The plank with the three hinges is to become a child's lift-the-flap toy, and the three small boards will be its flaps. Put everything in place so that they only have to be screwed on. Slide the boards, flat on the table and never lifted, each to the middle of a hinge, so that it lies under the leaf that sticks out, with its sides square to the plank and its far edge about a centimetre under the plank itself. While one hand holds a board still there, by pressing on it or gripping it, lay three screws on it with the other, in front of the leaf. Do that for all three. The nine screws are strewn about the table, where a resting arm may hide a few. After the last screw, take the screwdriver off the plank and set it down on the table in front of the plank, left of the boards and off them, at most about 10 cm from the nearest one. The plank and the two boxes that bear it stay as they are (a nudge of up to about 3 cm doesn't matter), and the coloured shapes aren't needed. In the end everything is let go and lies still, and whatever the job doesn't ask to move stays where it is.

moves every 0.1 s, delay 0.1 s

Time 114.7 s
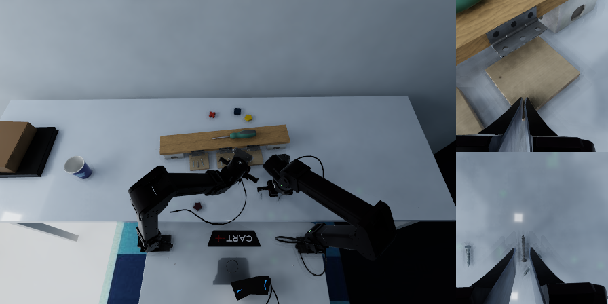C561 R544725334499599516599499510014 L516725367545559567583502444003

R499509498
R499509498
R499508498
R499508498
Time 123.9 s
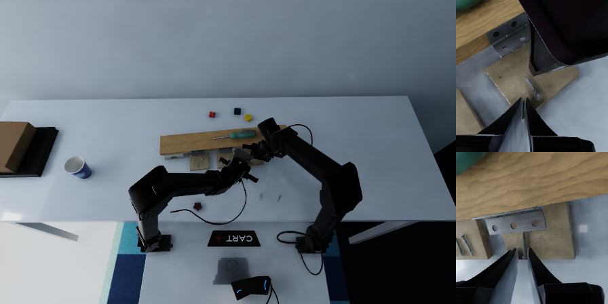C561 R525719369467592522593535492011 L516725367545559567583502444003

R539500500505503488500
R539500496506502488500
R539500491506502488500
R536500492506502488500
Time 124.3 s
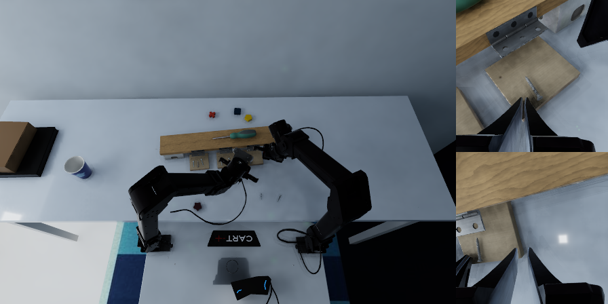C561 R540720368482594529597522489011 L516725367545559567583502444003

R529500484506502489500
R525500475506502489500
R517499480505501492500
R510500478504501493500
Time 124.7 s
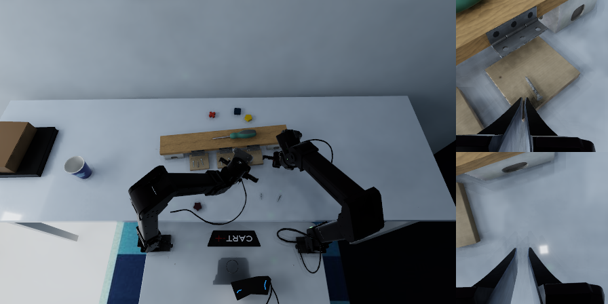C561 R550720361494593536599511489011 L516725367545559567583502444003

R507501470504501493500
R506500474503501494500
R502500474502502494500
R497502470502503494500
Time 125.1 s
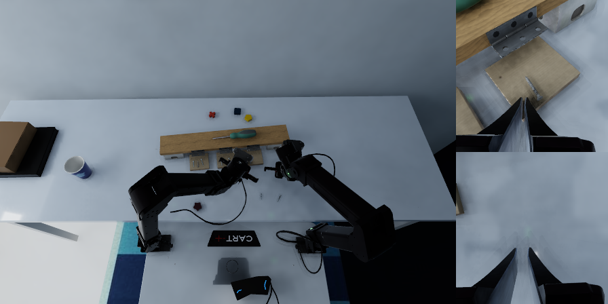C561 R551720351500592540599505490011 L516725367545559567583502444003

R491502468501503495500
R489501473501503496500
R485500477501503497500
R483500479501503497500
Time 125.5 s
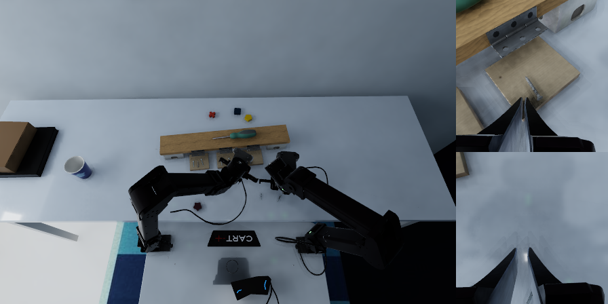C561 R545721340503591541599501490011 L516725367545559567583502444003

R480500480501503498510
R480499483501503499510
R487499489501503499507
R490499492501503498500
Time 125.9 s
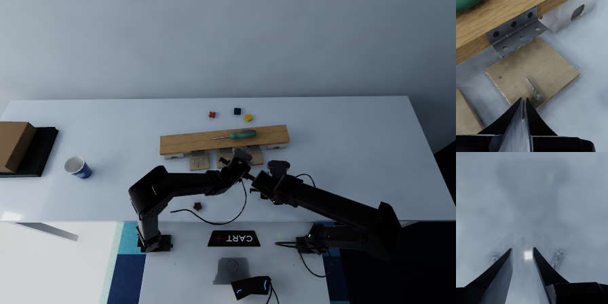C561 R537721333504591541599501489021 L516725367545559567583502444003

R491499493501502498500
R491499493
R494498495
R496498497
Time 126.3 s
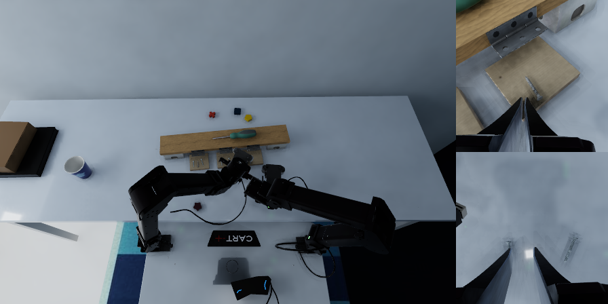C561 R533721329505591541599500489021 L516725367545559567583502444003

R497498498
R497499497
R497498497
R497498497
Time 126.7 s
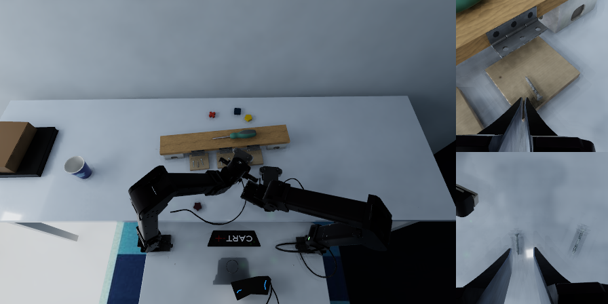C561 R530721328505591541599500488021 L516725367545559567583502444003

R499498499
R501499501
R503498502
R503498502
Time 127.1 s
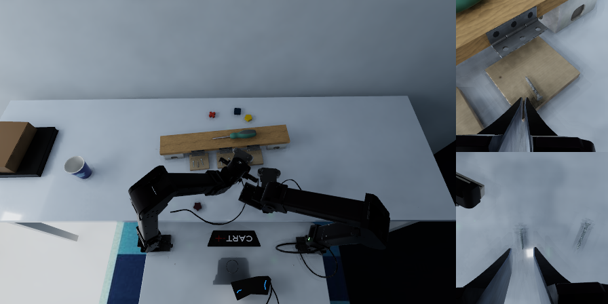C561 R529721327505591541599500488021 L516725367545559567583502444003

R503498502
R503498502
R502499502
hold
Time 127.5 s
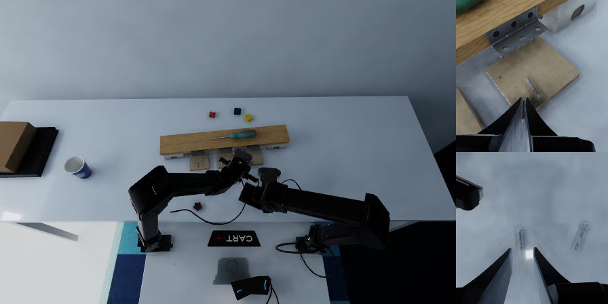C561 R530721327506591542599499488021 L516725367545559567583502444003

hold
hold
R499505502
R498511504500499500500
R497515505
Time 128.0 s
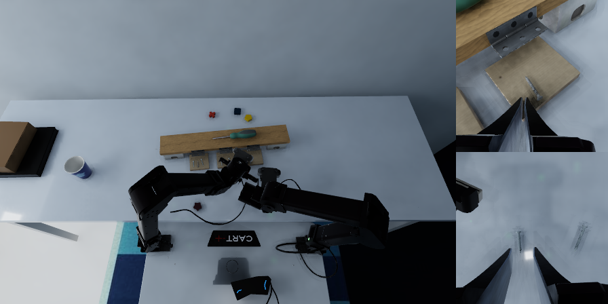C561 R530722328507590542599499487021 L516725367545559567583502444003

R497515504500498500500
R497513502
R498511501
R499508501
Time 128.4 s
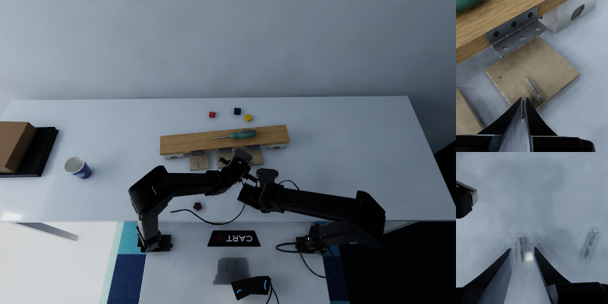C561 R529727329507590542599498488021 L516725367545559567583502444003

R499506500
R499504500
R499503499
R499502499500499500484
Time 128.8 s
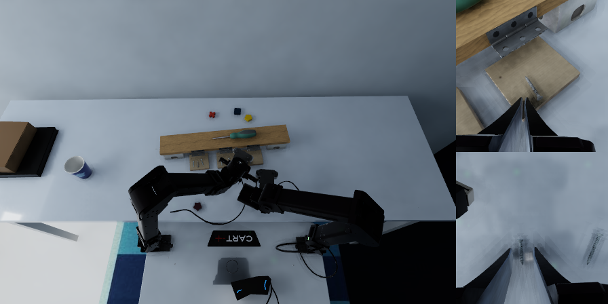C561 R529728329506590543599499488021 L516725367545559567583502444003

R500502499500499500484
R500502500500499500491
hold
hold
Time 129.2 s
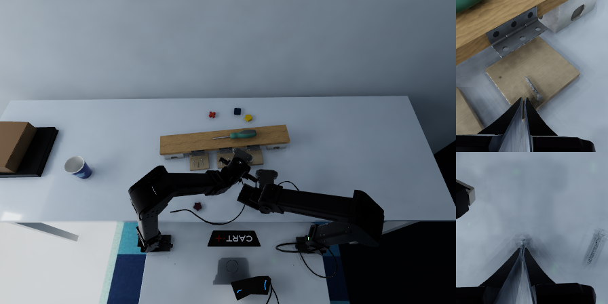C561 R529728329506590543599499489003 L516725367545559567583502444003

hold
R500497499
R500492499
R500483496
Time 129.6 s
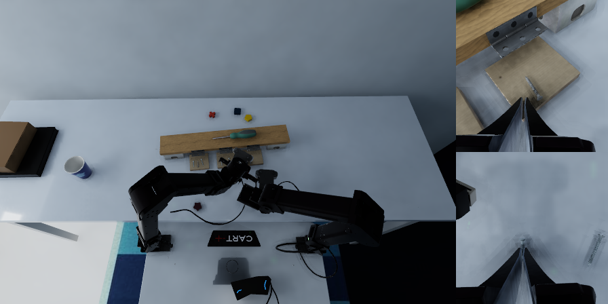C561 R529728329506590543599498489003 L516725367545559567583502444003

R499474495
R499481496
R501492498
R501498499
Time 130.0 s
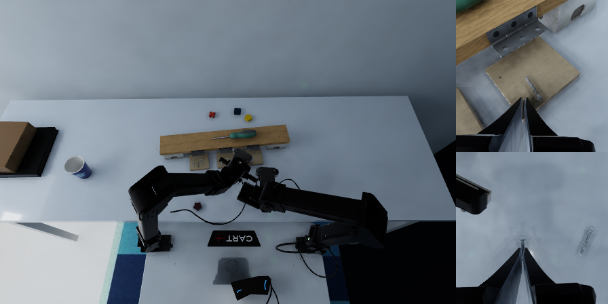C561 R529722328506590543599498490003 L516725367545559567583502444003

R500498500
R500498500
R499498500
R499498500
hold
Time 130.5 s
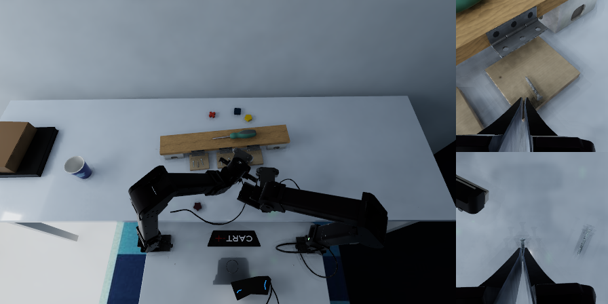C561 R529721328506590543599498489003 L516725367545559567583502444003

hold
hold
R507499505499500501500
R515499511498500502500
R520500516497499502500
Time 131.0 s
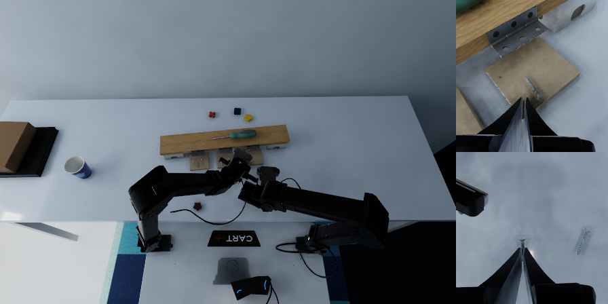C561 R532721330505591542599500488003 L516725367545559567583502444003

R520501517497497502500
R516500519497496503500
R514500521496496504500
R507500525496496505500
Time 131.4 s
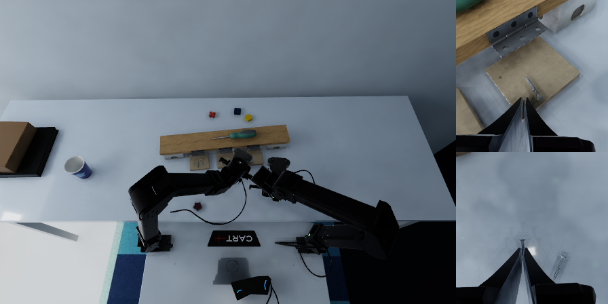C561 R539720337502593537599503487003 L516725367545559567583502444003

R503499529495496505500
R497498535495496506500
R495498537494495507500
R494499526496496506500
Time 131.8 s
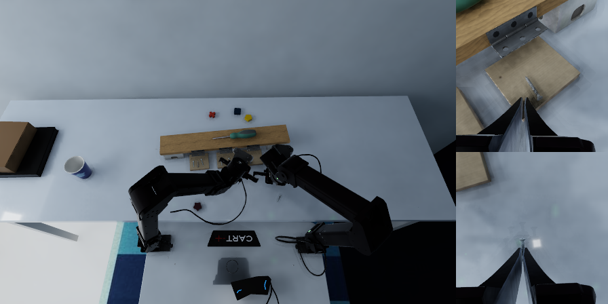C561 R540720349495595530599509488003 L516725367545559567583502444003

R492499526496496506500
R491498531494496506500
R485498533494496506500
R479499526494496505500
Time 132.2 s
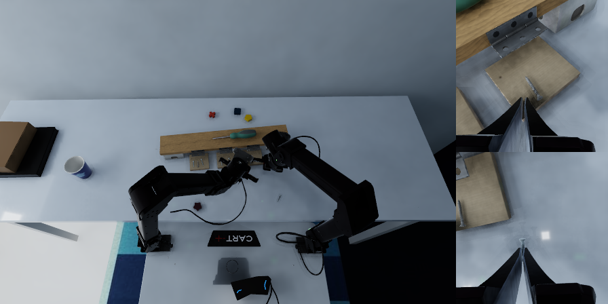C561 R537719361488596524598514490003 L516725367545559567583502444003

R484500513496497504500
R484500509497498503500
R483500509498498502500
R480500510498498503500
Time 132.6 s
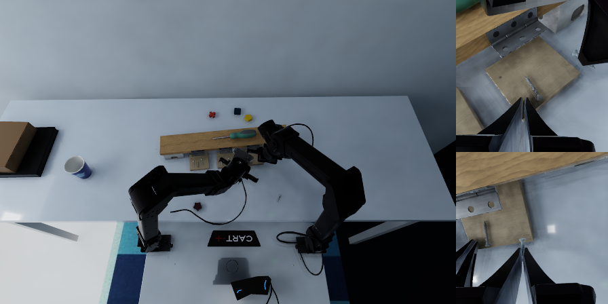C561 R530719366485597520598517492003 L516725367545559567583502444003

R487500505498499502500
R491503504
R492506504498499502500
R492507505
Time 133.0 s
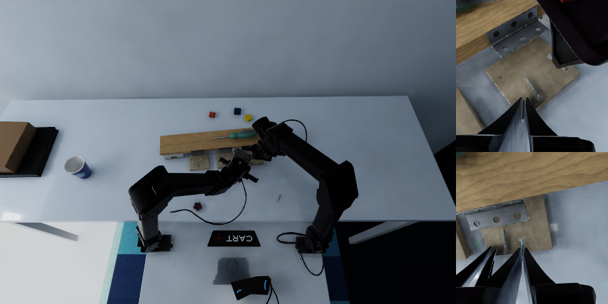C561 R526720368484597517598518492003 L516725367545559567583502444003

R493504505
R495504504
R496506504
R497508503
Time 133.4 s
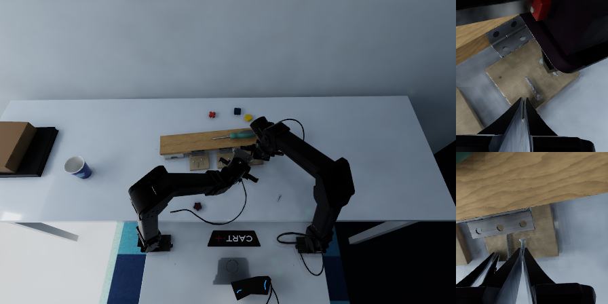C561 R525721369482597517598519493003 L516725367545559567583502444003

R498509502
R498506501
R498503501
R499501501
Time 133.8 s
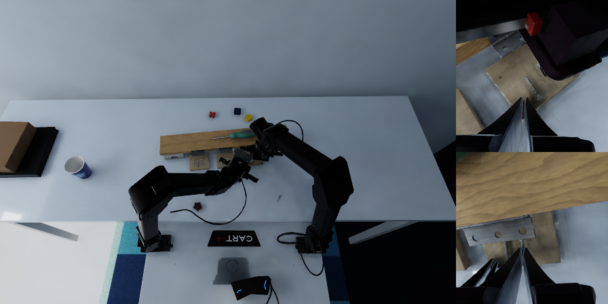C561 R525723369482597517598519493003 L516725367545559567583502444003

R499501501
R499502501
R499501500
hold
hold
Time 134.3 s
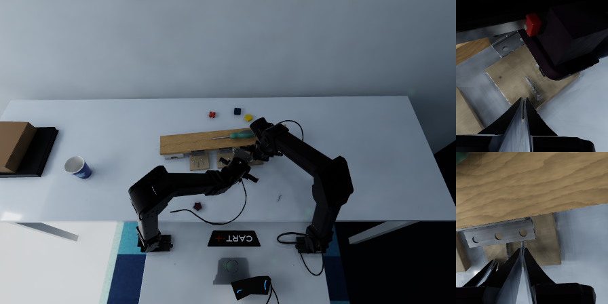C561 R525724370482597517598520493003 L516725367545559567583502444003

hold
R500500500500500500509
R500500500500500500509
R500500500500500500506
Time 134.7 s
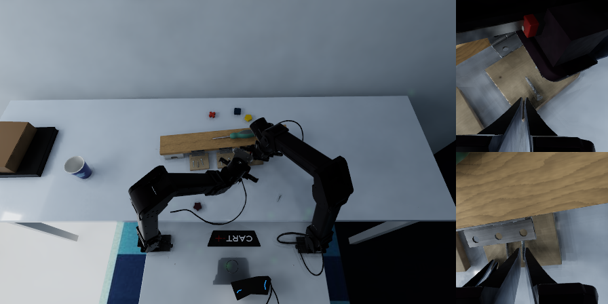C561 R525724370482597517598520493011 L516725367545559567583502444003

hold
hold
hold
R500492498
R501483497
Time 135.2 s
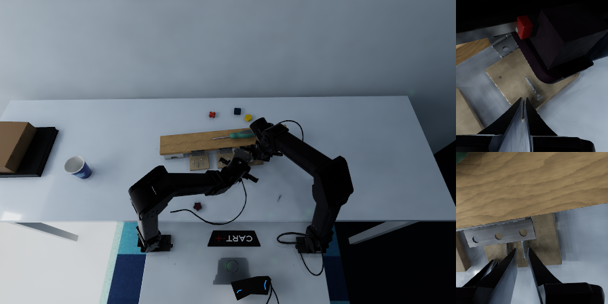C561 R525723369482597516598519493011 L516725367545559567583502444003

R509483493500501499500
R517486489500502499500
R527494484500503498500
R533499481499503497500
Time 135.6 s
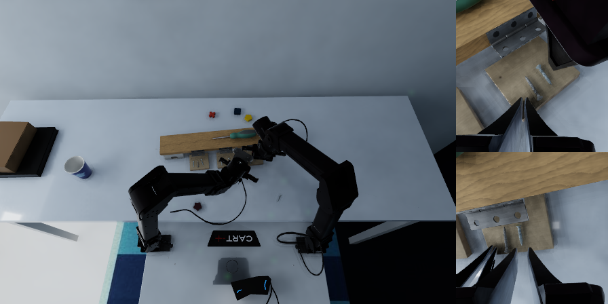C561 R529719366483597517598519491011 L516725367545559567583502444003

R529499485500503497500
R526500482500503496500
R526501475500504495500
R524501476500504496500
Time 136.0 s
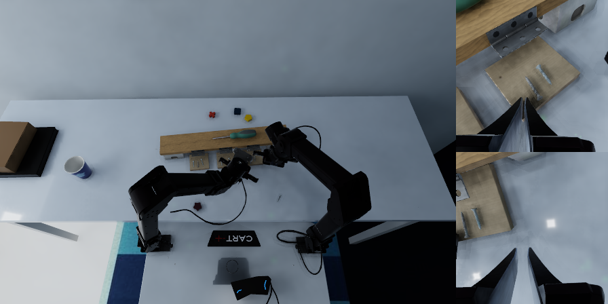C561 R540719359487598517598516486011 L516725367545559567583502444003

R521501474500506495500
R519501470499507495500
R516501471499507495500
R516502469499507495500
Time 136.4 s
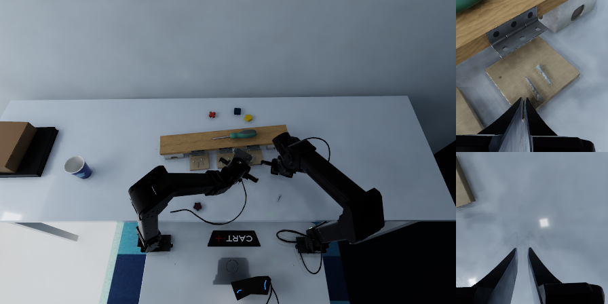C561 R547719348493598517597511480011 L516725367545559567583502444003

R517503466499507494500
R516502470498507495500
R508501473498507495510
R501502474499506495510
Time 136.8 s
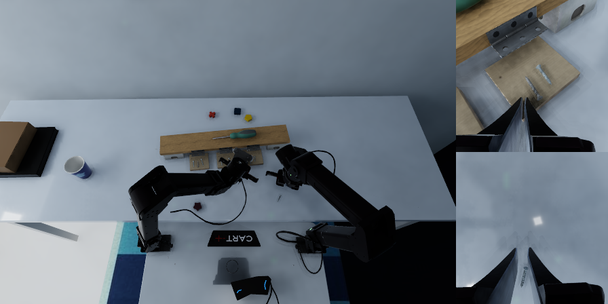C561 R551720338499599517596506473015 L516725367545559567583502444003

R500502477499505496506
R498501483499505496500
R496501487499504496500
R495501489499504497500
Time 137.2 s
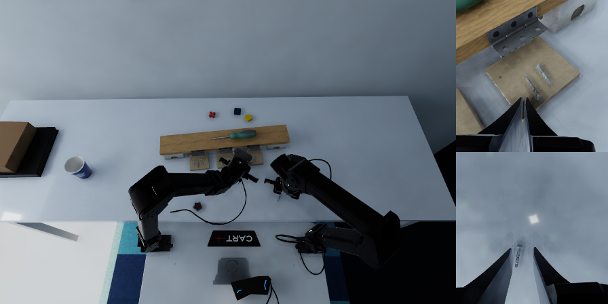C561 R549721330502599516595502470021 L516725367545559567583502444003

R497500491500504497500
R499500493500503497500
R500500494500502497500
R500500495500502498500
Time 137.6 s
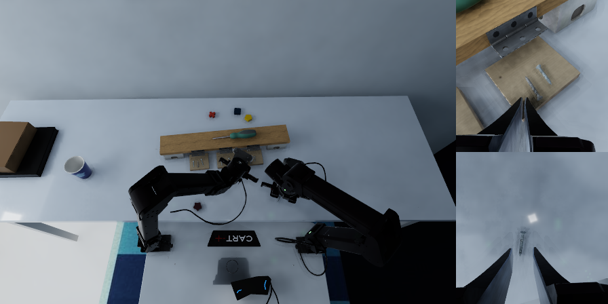C561 R547721328504599515595501468021 L516725367545559567583502444003

R499501494500502498500
R499501494500502497500
R501500496500502497500
R503500499500502498500
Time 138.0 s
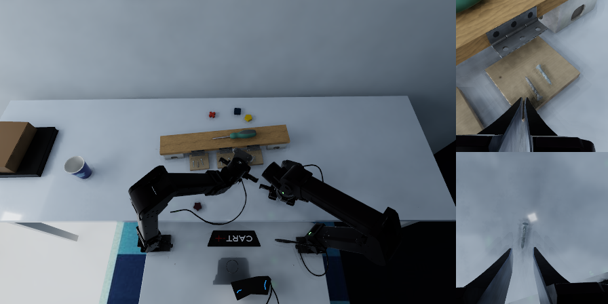C561 R546721326505599515594500467021 L516725367545559567583502444003

R503500500
R503499500
R503499500
R503499500
R502499500
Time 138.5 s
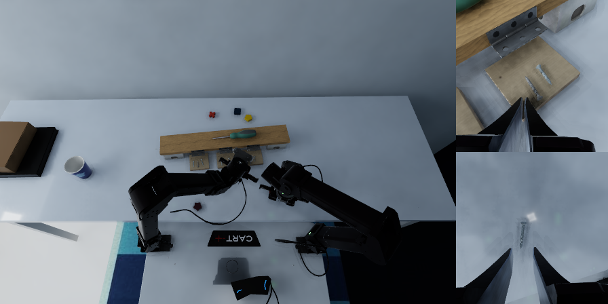C561 R546721326506599515594500466021 L516725367545559567583502444003

hold
hold
hold
hold
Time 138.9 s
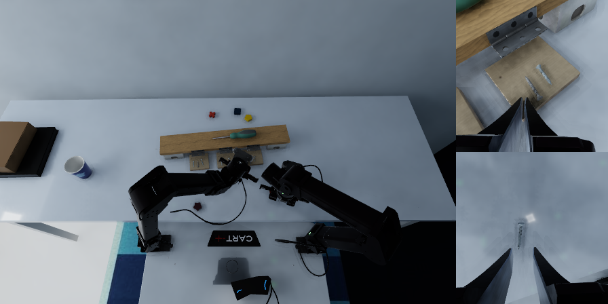C561 R547721326507599515594499465021 L516725367545559567583502444003

R500506502500498500500
R499511504500496500500
R499515505500495500500
R498516505500494500500
R498514504500496500500
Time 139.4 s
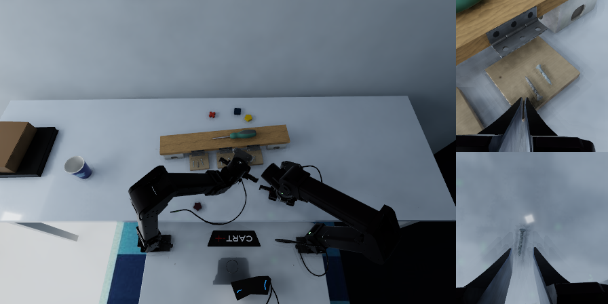C561 R547725327506599515595499469021 L516725367545559567583502444003

R498512502
R499508501
R500507500
R500504500
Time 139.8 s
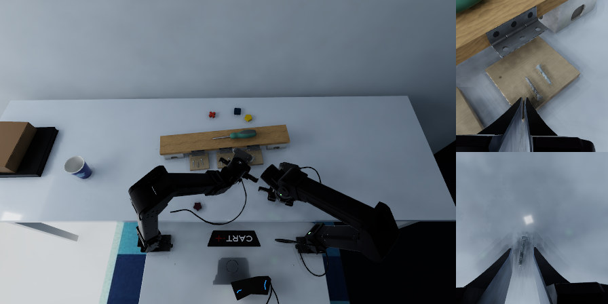C561 R546728327506599515595499470021 L516725367545559567583502444003

R500503500
R499502500500499500485
R499502500500499500485
R500502500500499500492
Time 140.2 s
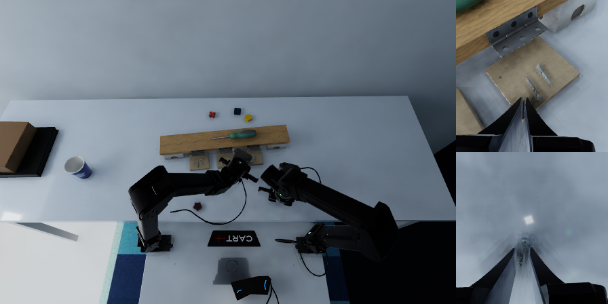C561 R546728327506599516596499471004 L516725367545559567583502444003

R500502500
R500502500
hold
R500497500
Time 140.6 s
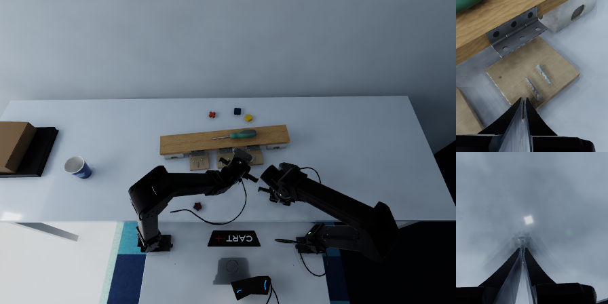C561 R546728327506599516596499471004 L516725367545559567583502444003

R500493500
R500483498
R499474496
R500481496
R501493497
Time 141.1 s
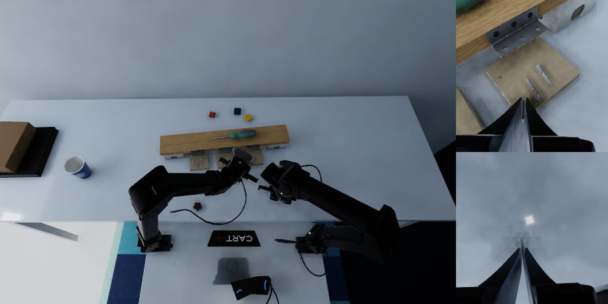C561 R546722327505599516596500472004 L516725367545559567583502444003

R501499498
hold
hold
R507498506500499501500
R513498513500497502500
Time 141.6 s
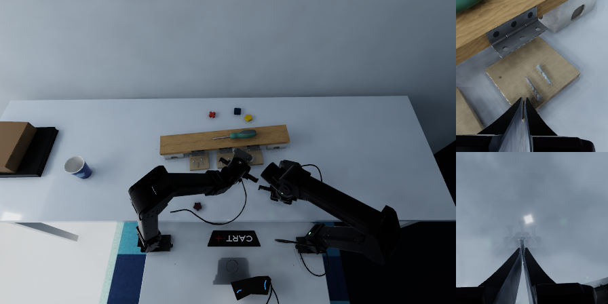C561 R547722327506599516596499472004 L516725367545559567583502444003

R516498519500495503500
R515499521500493503500
R509499528501490505500
R503498536502488506500
